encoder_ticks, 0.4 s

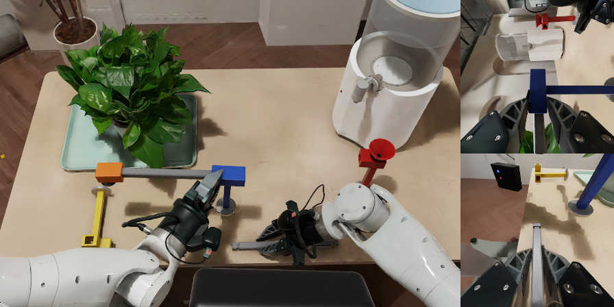R joints -66 -52 44 -86 7 10 60, 360 -27 14, -5 74 -67, 100 6 0, 15. L joints 33 -30 22 -114 20 34 41, 431 78 184, 86 -51 -1, 1 5 -100, 26. Camera -36 37 965, 56 2 -83, 3 -100 0
1297,1456,2547,1075,2125,2158,2731,15,2423,1705,2301,751,2272,2438,2520,26

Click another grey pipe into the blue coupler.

1301,1456,2548,1072,2126,2163,2733,0,2423,1705,2301,751,2272,2438,2520,0
